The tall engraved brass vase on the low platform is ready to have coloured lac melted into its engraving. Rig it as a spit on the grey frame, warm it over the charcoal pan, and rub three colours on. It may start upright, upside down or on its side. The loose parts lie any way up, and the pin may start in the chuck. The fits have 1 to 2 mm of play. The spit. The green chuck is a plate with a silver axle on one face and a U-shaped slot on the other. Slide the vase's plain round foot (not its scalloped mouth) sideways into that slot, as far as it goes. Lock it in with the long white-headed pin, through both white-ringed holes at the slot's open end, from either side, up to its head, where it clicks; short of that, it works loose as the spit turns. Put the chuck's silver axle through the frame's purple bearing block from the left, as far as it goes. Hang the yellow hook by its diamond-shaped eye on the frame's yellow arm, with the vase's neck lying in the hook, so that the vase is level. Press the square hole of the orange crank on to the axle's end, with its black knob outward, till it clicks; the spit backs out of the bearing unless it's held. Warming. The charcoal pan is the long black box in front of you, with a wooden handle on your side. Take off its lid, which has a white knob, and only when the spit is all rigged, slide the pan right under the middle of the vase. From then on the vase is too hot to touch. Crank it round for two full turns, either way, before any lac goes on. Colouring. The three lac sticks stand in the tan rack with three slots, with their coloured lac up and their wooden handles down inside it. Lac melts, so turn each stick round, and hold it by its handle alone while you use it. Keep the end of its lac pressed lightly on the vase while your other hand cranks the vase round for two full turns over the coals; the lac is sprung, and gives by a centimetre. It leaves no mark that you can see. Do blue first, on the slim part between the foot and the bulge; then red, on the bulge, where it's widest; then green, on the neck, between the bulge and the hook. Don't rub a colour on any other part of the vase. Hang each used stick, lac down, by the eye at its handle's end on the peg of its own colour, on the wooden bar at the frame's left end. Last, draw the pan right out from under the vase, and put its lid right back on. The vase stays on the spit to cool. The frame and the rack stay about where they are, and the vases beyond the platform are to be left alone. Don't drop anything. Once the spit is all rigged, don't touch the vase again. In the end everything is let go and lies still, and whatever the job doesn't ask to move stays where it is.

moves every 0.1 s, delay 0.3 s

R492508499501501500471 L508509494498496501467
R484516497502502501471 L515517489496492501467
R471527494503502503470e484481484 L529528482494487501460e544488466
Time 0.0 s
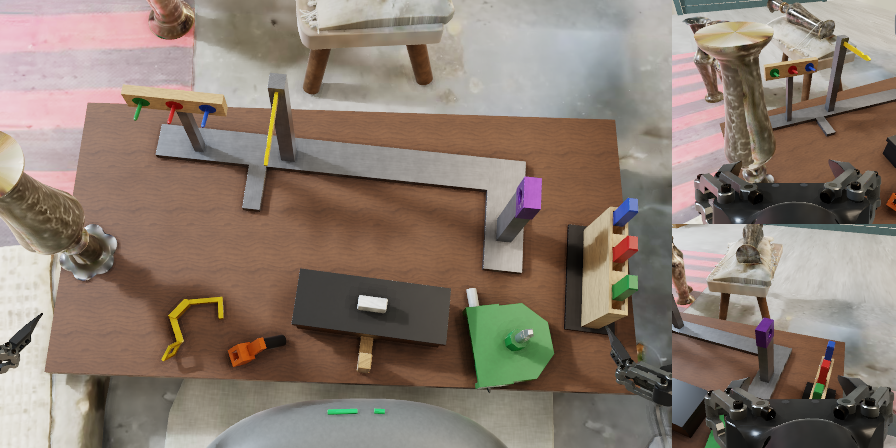C572 R594720291483557581597495524097e575684145 L396723297534559573591500459097e425699170

R464535494504503504485e486477482 L536535479493483502462e557481460
R458545493502503505492 L546541482491482502472
R459548495503503504500 L547541491491480502486
R467551494503503505500e495498498 L550541502492480501500e504473473
R475555492502503505500e508500501 L552549503490480502500e461476482
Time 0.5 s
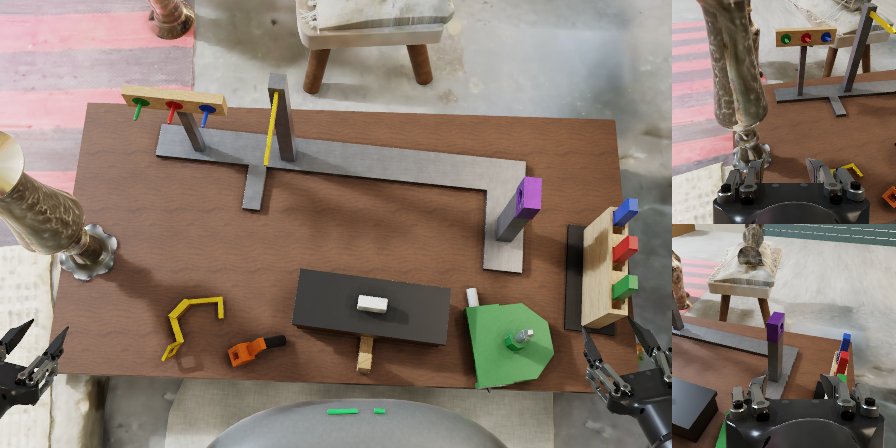C572 R584731290486551585598494520059e569679141 L406738289513568572598500482042e441695159

R483560488501502503500 L556552509488479502500
R489561487501502502500 L560562506484474503500e422526548
R494556487501502502500e516511509 L557578497482474503500e458540556
R496551488e525510509 L552587490480477503500e487546557
R495538490500500501500 L539578486483483503500e493537547
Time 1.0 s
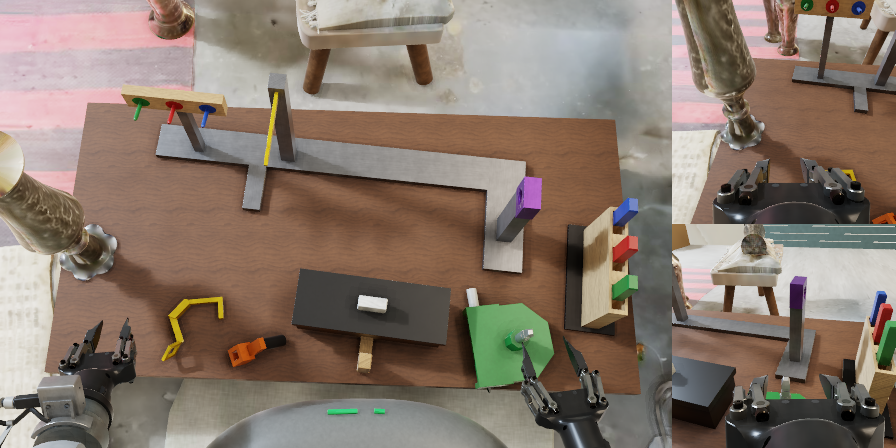C572 R572756287488545589599498515058e565680141 L422752295490572568599501513034e439689154

R497526493 L526559489488491503500e493523534
R498513496e516501503 L509526496496499501500
R499505498e517498501 L498505500
R497501499
hold
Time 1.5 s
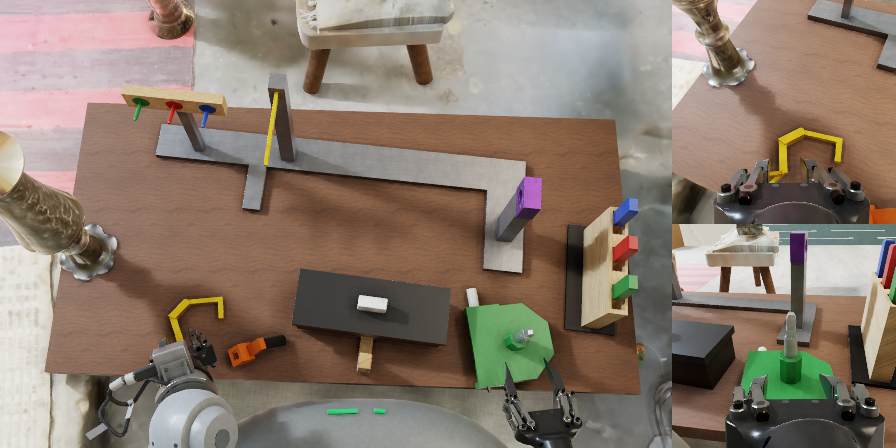C572 R571775283490543590599500511058e569685145 L437779294473583549593508537034e431702171

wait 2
R499504507500500500493 L497507503499500500492
R498508515500500500493 L495513507499500500492
R497509521500499500490e521514517 L493517511500500501494e480505519
R496511521500499500493e526513519 L493518511e475504522
R494510517 L493516509
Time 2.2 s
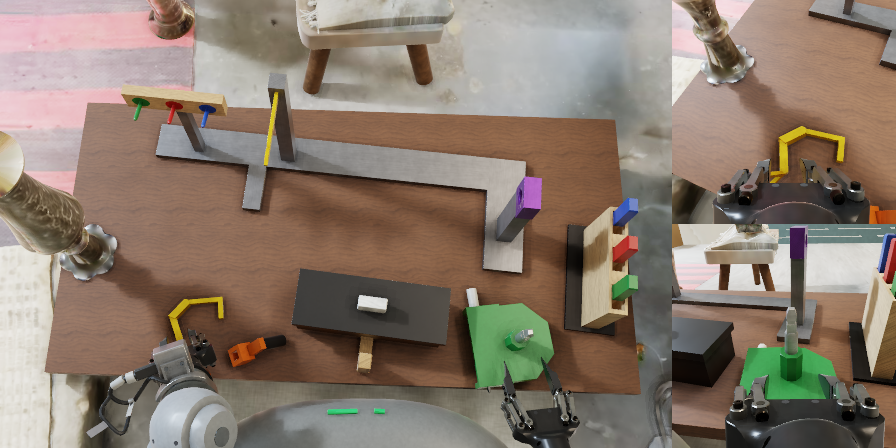C572 R571776285489543590599500512054e574686146 L437782295473583549593508537030e430702172

R495508513 L496513506
R498504507499500500460 L498507503499500500473e488501510
R500501503500500500460e508501503 L499502501499500500473e489499508
R499499501500500500466e508499502 L499499502500500501484
R499499501500499500473 L501500501500500500491
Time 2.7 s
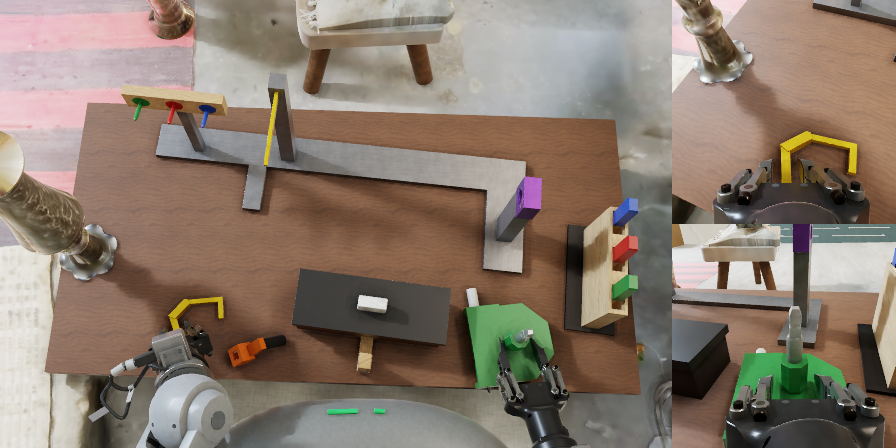C572 R569781293489543590599500513040e580692153 L434789299473583548592509537022e423704179

R500499501500500500473 L501499501500500500491
R500499501500500500473 L500499501500500500491
hold
hold
hold
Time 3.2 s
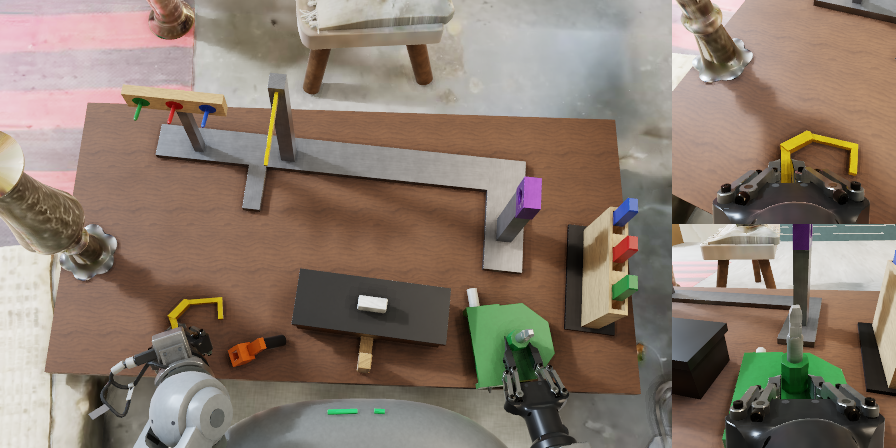C572 R569781294489544589599500513028e582692154 L434789299472583548592509537010e420703181

hold
R499487500 L500488501500501500491
R499475500500501502490 L499478501500501501491
R500463500503504513490 L495471512504509505491e467487507
R499457501506507523490e507483488 L493470521507516509491e447479515
R495460506504507529490e509489494 L489470528509523513491
R488462514503505533490 L492472532510527514491
R483462527502503534490 L492474531509528516491
R480465534501501534490 L497477529507528516491
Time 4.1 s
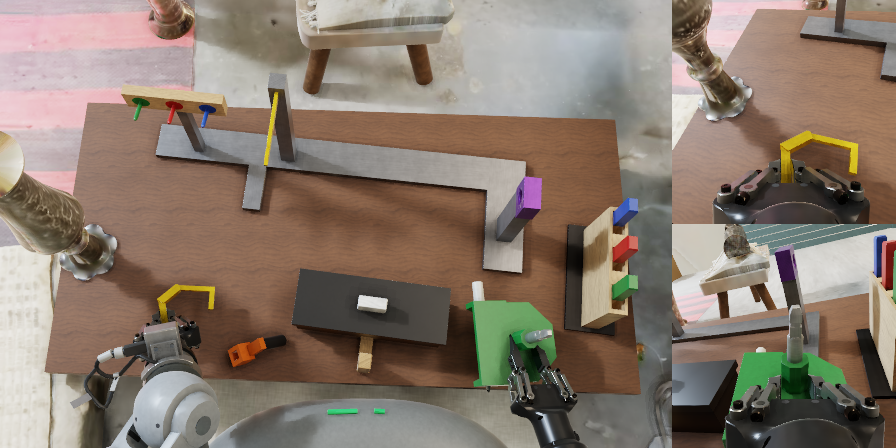C572 R567768292485539591597525505028e583687150 L431778305473577558596517522010e407697185

R477464543502500533490 L502478527505529517491
R477468547501500532490e501529530 L506479526503530518491
R477471551501501530490e497532536 L512481524501530519491
R475475551500501527490 L514481523500529521491
R477476552501502524490 L520483520498528524491
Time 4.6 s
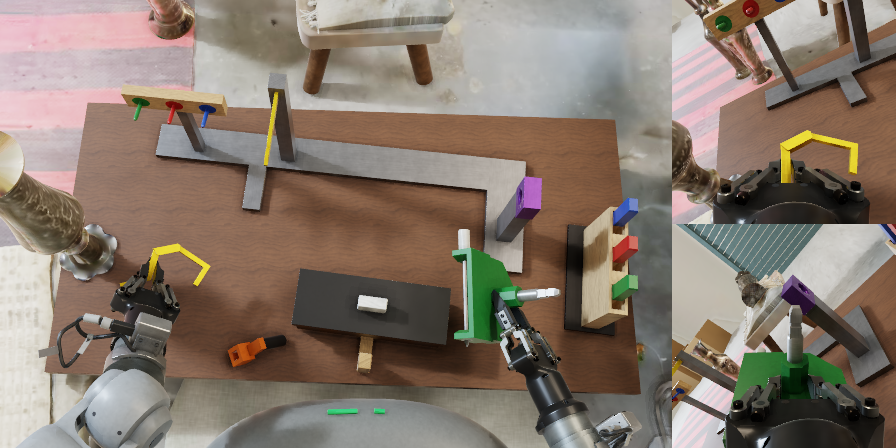C572 R556752307468524592562579501028e583694157 L429764322490562578586545476010e383680200

R478475554502503522490 L523482520497527526491
R481484548501503519490e492522540 L529482519498526525491
R489492526501502510490e508509524 L517488512499514514491
R495501505 L506497502500503503491
L500501498e501503496
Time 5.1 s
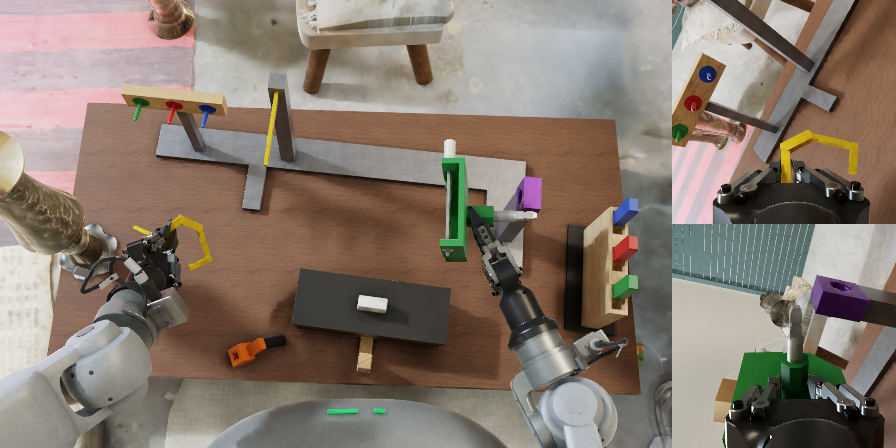C572 R545739334464507593520598500028e577708175 L438755333504564577536571439010e373668218

hold
R501498501
R500498501
hold
hold
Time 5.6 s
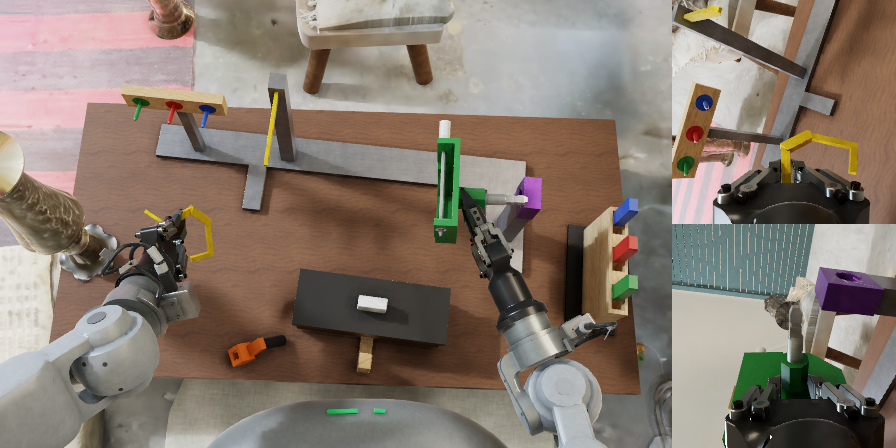C572 R543739338465505593515599500028e579711181 L440752335505564577526573437010e374670221

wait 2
R497498511500500503490 L507497502501503504491
R497499511500500503490 L508497502500501505491
R495499515500501504490 L512495503500499508491e565588437
R495512512500501507490e507504516 L513491504501497515491e578585453
R495520510501501509490e509504518 L520486508502499522491e578571480
R497530500499500505490 L532483510502501525491e571557503
R499528496498501503490 L540480512503503526491e561544521
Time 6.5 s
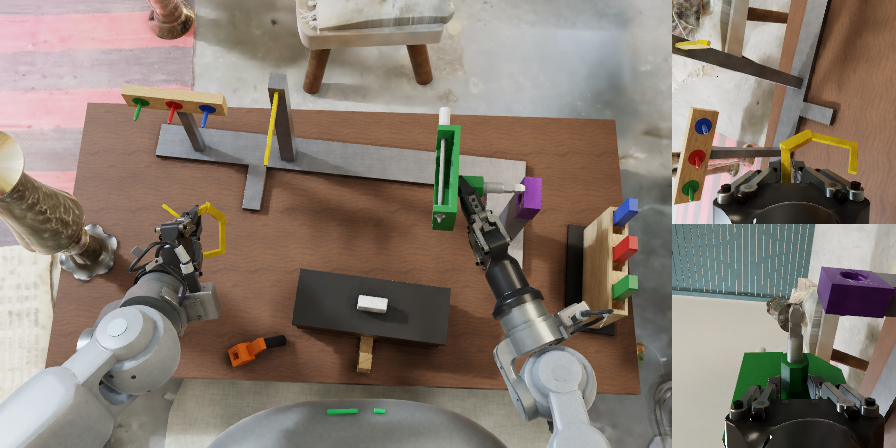C572 R542738343466502594509600501028e578713185 L446751337503563577515576437010e386687211

R500514497 L545479513503505526491e553534531
R499505499e513498504 L546481512503505525491e549526532
Re517497505 L541486510502505521491
R498501499 L536491508501505519491
R499501499 L525493507501503514491e539512502
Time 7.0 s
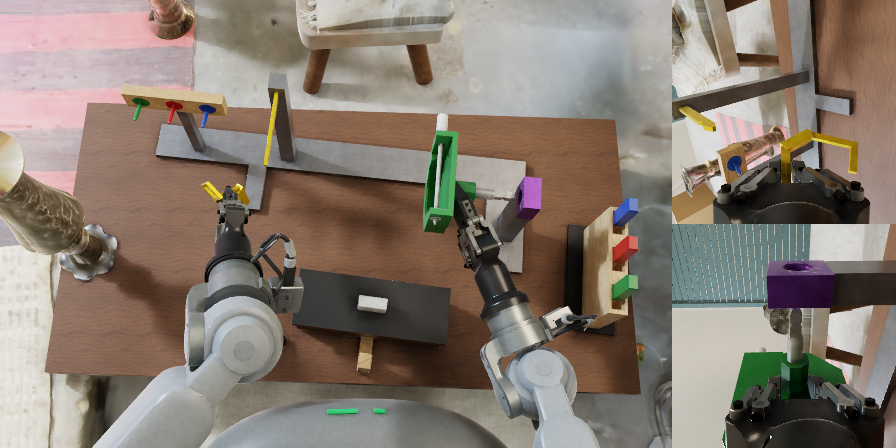C572 R541747344467499595501600501028e579714189 L460741342480556581479578441010e414709214

L518497504501502509491e537511489
L506503500500501504491
Re507499502 L501503500
Re507499502
hold
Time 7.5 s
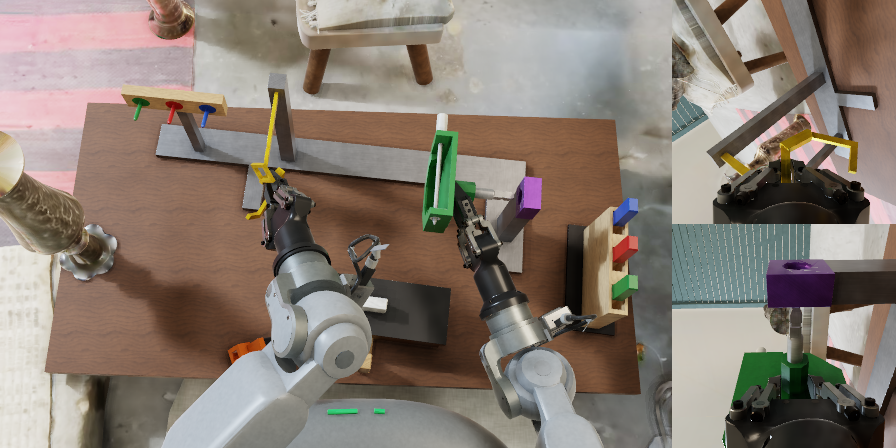C572 R541747344467500594501600501028e583713190 L474736345471546584456572445010e433716220

hold
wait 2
R504500500 L500500504500499501491
R507500500 L500500507500498502491
R510501500 L501500508e517503499
R512501499 L501501508500498501491e517503497
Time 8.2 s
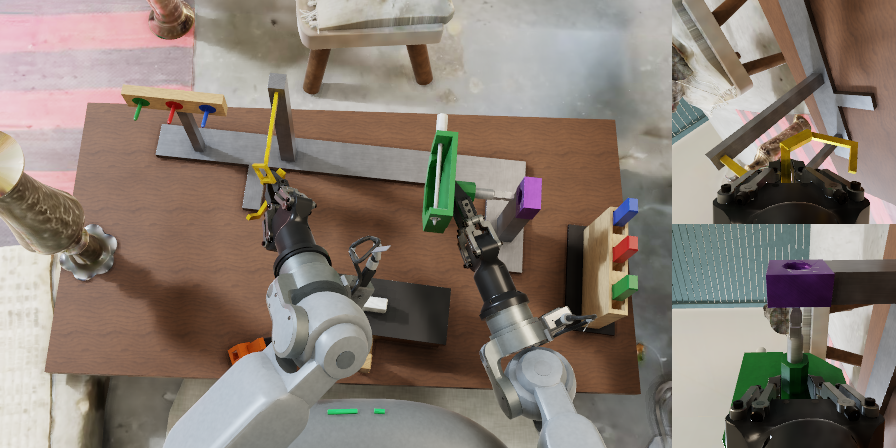C572 R541747344467500594501600501028e585713191 L473736345471546584456571445010e433716219

R512501499 L500502506
R511501499 L500501507500498500491
R511501499e510496500 L500500508500497500491
R511501498e510496500 L500500508
R510502498 L501500508500498500491
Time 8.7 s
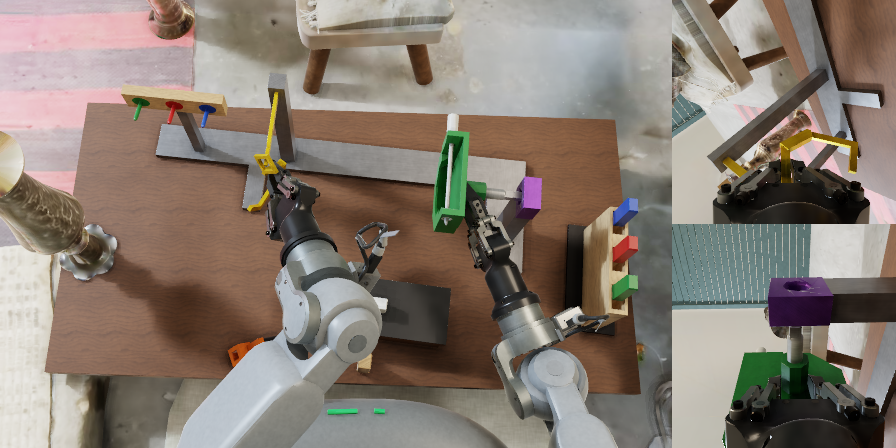C572 R545747344467499594501600501028e587712191 L474736349468546583456570444010e439717221

R510501498 L500500507500498500491
R512501498 L501500506500498499491
R512501499 L500502506500497500491
R511501499 L500503504
R511501499 L500505501500498500491
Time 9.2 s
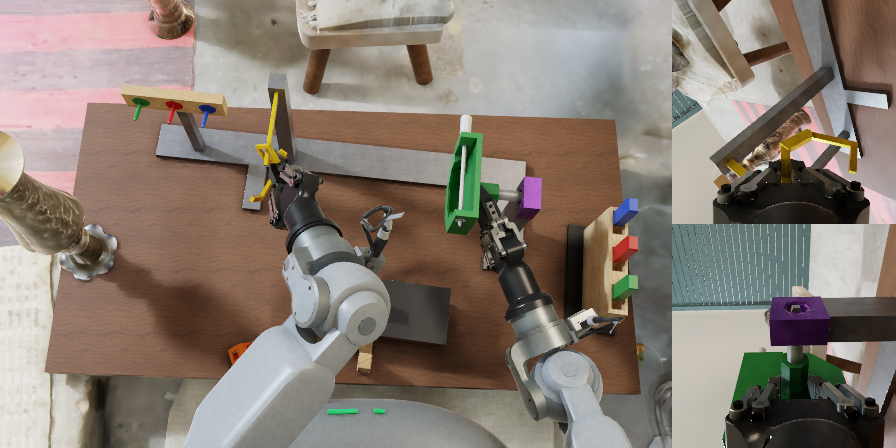C572 R550747343467499594501600501028e591710190 L474736353465546582458570443010e443718224

R512501499 L500503500e507501498
R512501499
R512501499
R512500499
R508500499
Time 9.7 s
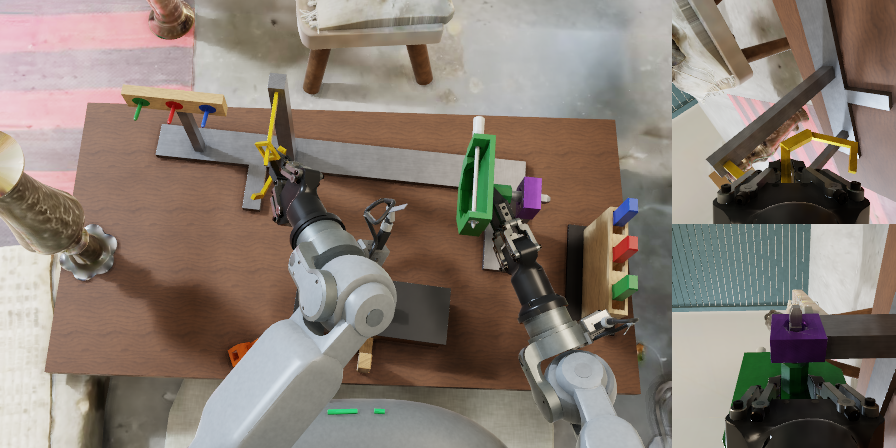C572 R554747343467499594501600501028e593709190 L474737354462545581460570441010e446718225

R504500499
R502500500
hold
hold
hold
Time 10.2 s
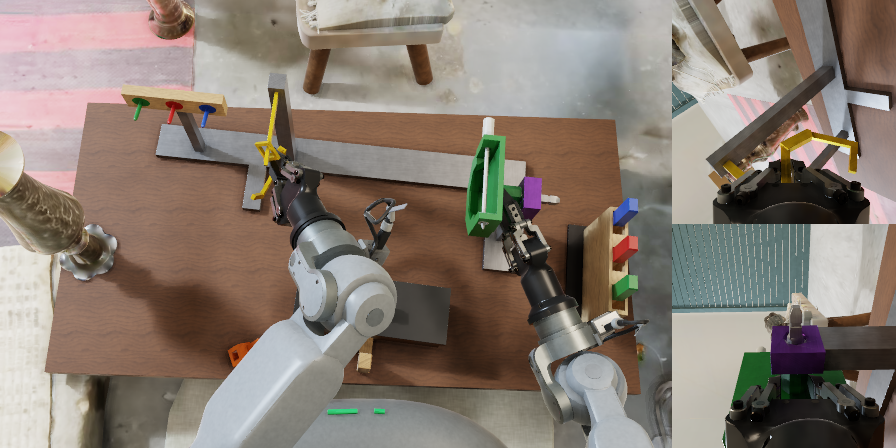C572 R558747342467500594501600501028e594709190 L474737354462545581460570441010e446718225

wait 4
R501501500500500500516 L501501500500500500516
R501501500500500500516 L500501500500500500516
R500501500500500500513 L500500500500500500513
L499498501501500500505
R499503499 L498498501
R499502499 L498498500
R499502499 L498498501
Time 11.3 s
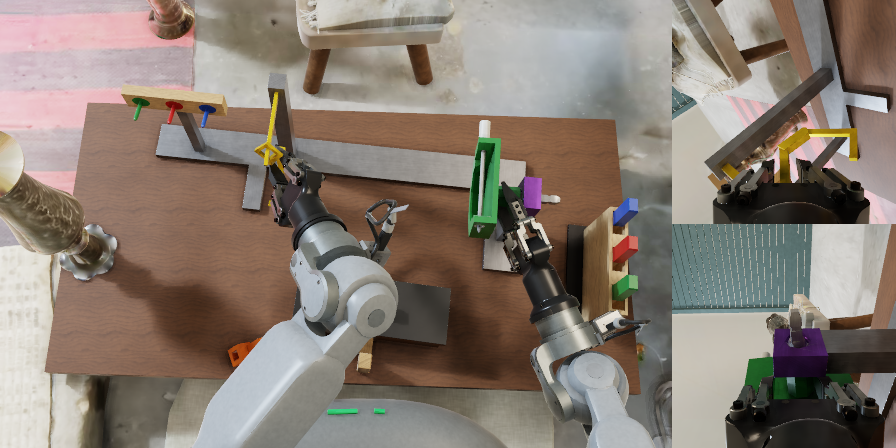C572 R558747343467499594501600502042e594709190 L474738354462546581460570441024e446718225

R499502499 L503491491
R499502499 L507485480
R500503499492503501500 L521481475499505500500
R501504500484506501500 L529478476499511501500
R499495501481507502500 L539477484499519502509
